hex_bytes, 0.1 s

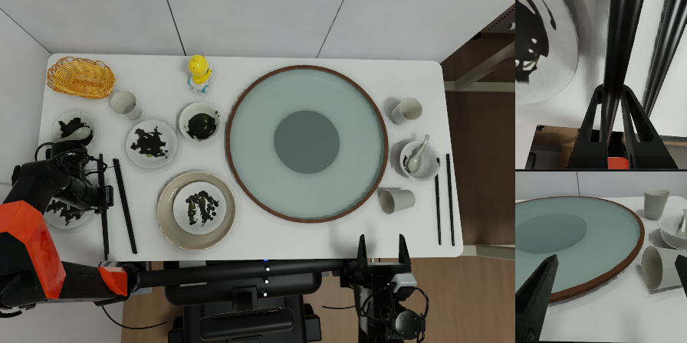R 337 737 -34, 0 -2 100, 100 3 0, 90. L -364 813 44, 4 98 -19, 98 0 20, 12. Camera 853, 5 98 17, 100 -5 0

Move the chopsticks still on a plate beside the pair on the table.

8008008008008008000007F581F8147FB8007D4FFF
